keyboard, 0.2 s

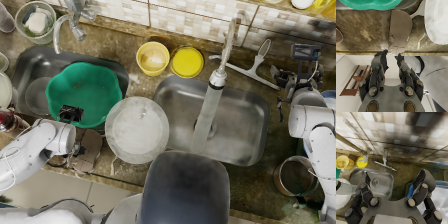R 354 1102 415, 5 61 79, 100 1 -7, 121. L -295 1309 215, 0 100 1, 98 0 -21, 24. Camera 1407, 0 97 25, 100 0 0

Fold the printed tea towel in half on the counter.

L> a5 r2 w1 i1 e1
